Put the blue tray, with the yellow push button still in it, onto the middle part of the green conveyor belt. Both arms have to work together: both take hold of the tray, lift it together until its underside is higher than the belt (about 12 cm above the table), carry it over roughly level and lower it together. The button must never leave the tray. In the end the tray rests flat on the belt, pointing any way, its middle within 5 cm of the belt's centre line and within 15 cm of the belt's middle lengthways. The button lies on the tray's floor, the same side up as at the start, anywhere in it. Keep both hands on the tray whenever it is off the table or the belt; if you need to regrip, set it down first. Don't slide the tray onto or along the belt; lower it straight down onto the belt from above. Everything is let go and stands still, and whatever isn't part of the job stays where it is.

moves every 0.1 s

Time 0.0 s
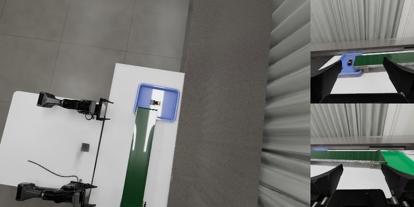C582 R411833150599517497496502400100 L431824283599507484484505401100

R502500508502496504500 L505498503500498506500
R505499516504491509500 L510496505500495512500
R508498524505487513494 L517491508499493517495
R510494528506486515494 L522485509499492518495
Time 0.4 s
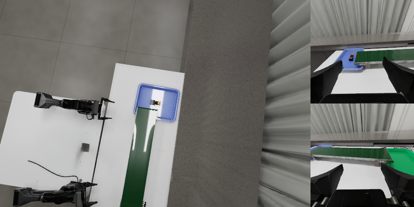C582 R412834155596527507506506400098 L435825285597522489488505401097

R511494531507486516489 L529485511498492518491
R512495534508486517491 L533487512497492519493
R513496537508486517487 L537489514496493517490
R513497540508487517490 L539490515496495515492
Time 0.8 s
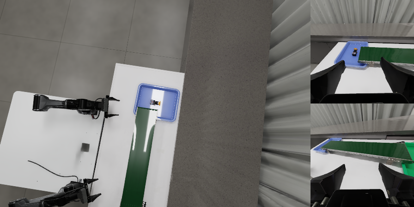C582 R416834167587543525521515403084 L445823289590544498498502400084

R513497542507488517486 L540492516495497513488
R513498543507489516489 L540493515495498511491
R513498543506491515485 L539494514495499509488
R513499542505491514488 L538495514494499508491
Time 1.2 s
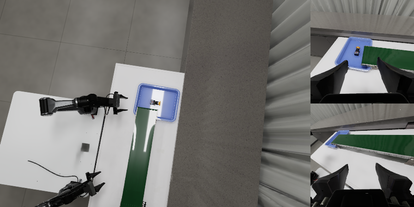C582 R420834181573556539529527408067 L458823295582557500501498400068

R512498543505493512485 L537497515494500507488
R511499543504493511489 L537498514493501507491
R510499544504494510486 L536497513493502505489
R511498543504494509490 L536496513492503504493
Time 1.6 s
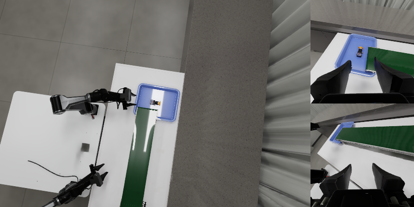C582 R423836193561564546530534411052 L469826301576565499503494400055

R511498543504495508489 L535496513492504503492
R509497544504495508492 L534496512492505502494
R508497544504495507492 L533495511491505502494
R507497544505496507494 L532494511491505501500
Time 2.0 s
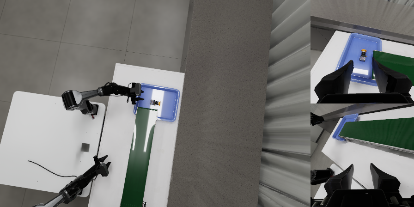C582 R427838209550570551531540414041 L483832311571570494503489401045

R506497544505497507500 L532493510490506500500
R506496544505497506500 L531492510490506499500
R506495544505497506500 L531490509489507498500
R505494544505497506500 L531488508489507498500
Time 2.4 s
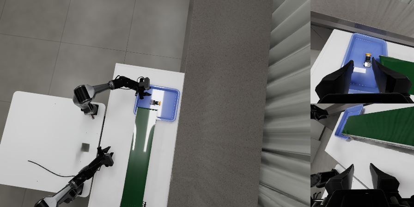C582 R430841224543572554530545416040 L495838319567573487501482402044

R504493544505497506500 L531487507489507497500
R503493543505497506500 L530485507489507496500
R501493543505498506500 L529484507489508495500
R501492542505498506500 L529481506489508494500
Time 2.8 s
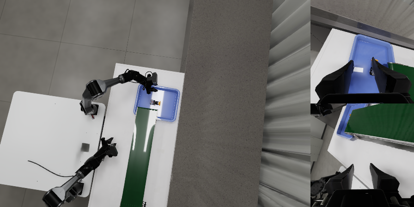C582 R433845238536574557528550418040 L505845327565573480499475403044

R500491543505497506500 L529479506489508494500
R500489541505497505500 L528477504489508493500
R498486528505497503500 L518470497490507493500
R497483524505498503500 L515467495491507493500
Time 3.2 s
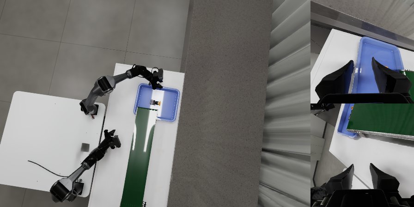C582 R434849250531575559526553419040 L514852334564572474496469405044

R496481524505497503500 L515463494491506492500
R497480524505497502500 L516461494491506492500
R496479519505498502500 L512460492492506492500
R495477516505498501500 L509457491492506492500
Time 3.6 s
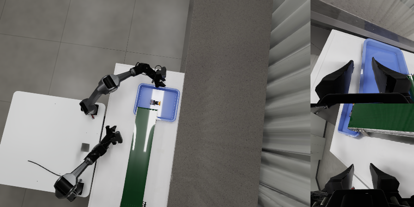C582 R435851257528575560525555420040 L519856338564571470495466406044

R495475514505498501500 L507455490493506491500
R495474512505498501500 L507453489493505491500
R495473511505498501500 L506452488494505491500
R495473510505498501500 L506451487494505491500
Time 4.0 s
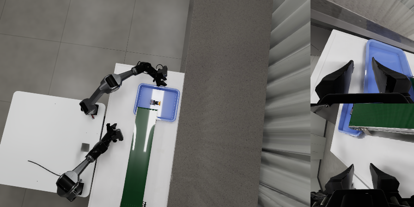C582 R436853261526575561524556420039 L521859340565570469494464407044

R495472510505498500500 L506450487494506491500
R495472510505498500500 L506449487494506491500
R495471507505498500500 L504447486494505492500
R494470504505498500500 L502446485494505492500
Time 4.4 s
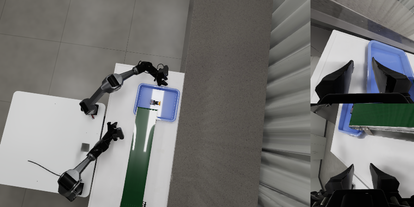C582 R436854263525575561523557421039 L523860341565569468494463407044

R494469502505498499500 L500445484495505492500
R494469502505498498500 L500445483495506492500
R494469502504497498500 L500445483495506492500
R494469502504497498500 L499445483496505492500
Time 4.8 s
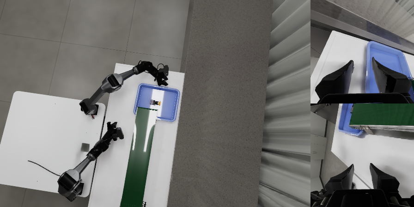C582 R435853263524575562523557421039 L523858340565568466493461408044

R495471501504498498500 L499450485497505492500
R497477501504499498500 L499459489498504494500
R499486501 L498474492498503496500
R499495501 L498488496
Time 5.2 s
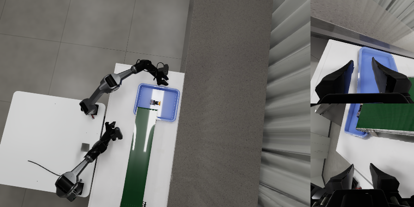C582 R435846264525572565525560424039 L524848337568563462488459410044

L499495499
hold
hold
L500502499
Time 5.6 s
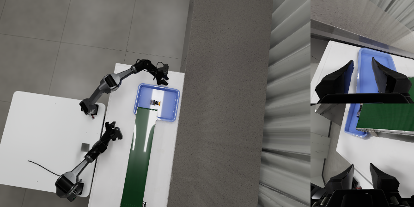C582 R435846264525572565525560424039 L524846337568562462487459410044

hold
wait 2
R501500501 L503511498
R501501502 L506522496500501501500
R501501503 L509534494
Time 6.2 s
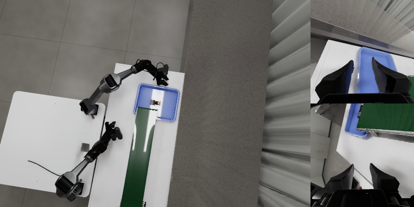C582 R435846264525572565525560424039 L524849337568562461486459410044

R501502504500500501500 L512543493499502503500
R501504505 L516545490498502503500
R501507505 L519543487498502502500
R501508505500499502500 L522534486
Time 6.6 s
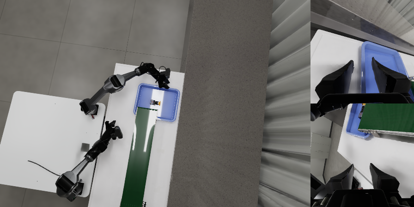C582 R435845266525571566525561425039 L527863334565564458486456411044

R501508505 L523526486
R500508506 L521517488
R501507506 L517512490
R501507506499499502500 L511506494500500500460
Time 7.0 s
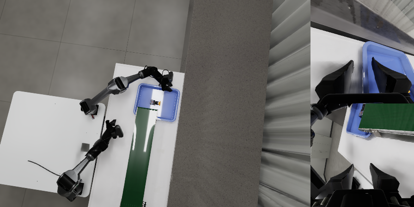C582 R436846268524571566525562425039 L533870331565563458485456412036

R501507507 L507503497501500500460
R500508507 L504501498501500500472
R500508506500500502500 L502503499501500501489
R500507506 L502503499501500501489
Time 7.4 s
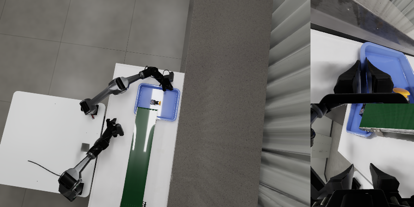C582 R436847270523571567525562425039 L534869331565563458485456412013

R501506506 L502503499501500500489
R501506507500499501500 L501503499
R501506506 L501503499
R501506506500499502500 L495504503501499501490
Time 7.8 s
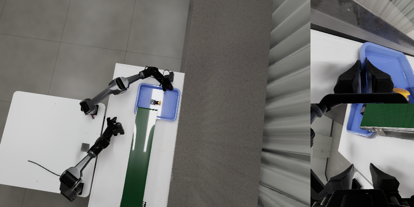C582 R436848272522571567524563426039 L534869331565563458485456412013

R500506506 L490504508501498501490
R500506506 L482505516501496501490
R500505506500499502500 L475506522501495500490
R500505506 L470507529501494500490
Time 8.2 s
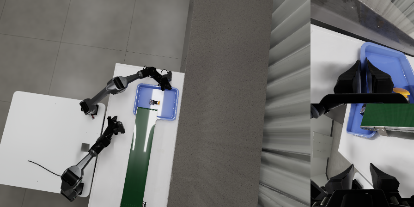C582 R437849274521571568524563426039 L530869333567563460489456411013

R500505507 L468508533501493500490
R500505507500499501500 L467508533501493500490
R500505506 L465509532501493501490
R500505506501499502500 L464510530501493501490
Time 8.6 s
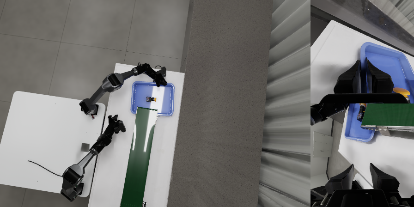C582 R437850276520571568524564427039 L522869340570562465495456411013

R500504506 L463510528501493501490
R500504507 L463510527501493501490
R500503507 L462511525501493501490
R499503506500499502500 L460512523501493501490
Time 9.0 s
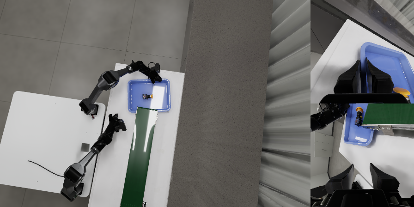C582 R437851278519570569523565428039 L513869348573562472503456410013

R499503506 L460512522501493501490
R499504506 L459512520501494502490
R500504506501499502500 L458512518501494502490
R500503505 L457514516500494502490
